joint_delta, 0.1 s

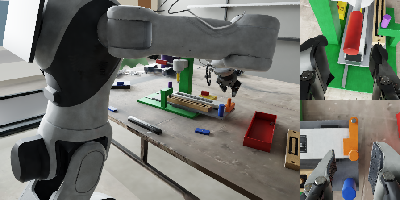R joints 7 -24 -12 -108 3 36 35, 523 -278 130, 64 8 -76, 12 -99 0, 40. L joints -27 -32 43 -89 18 -42 21, 483 162 235, 25 -90 -35, -96 -27 0, 45. Camera -370 -711 445, 64 68 -36, 73 -68 0

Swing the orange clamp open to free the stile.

R489498497504499498485501 L500500500500500500500501
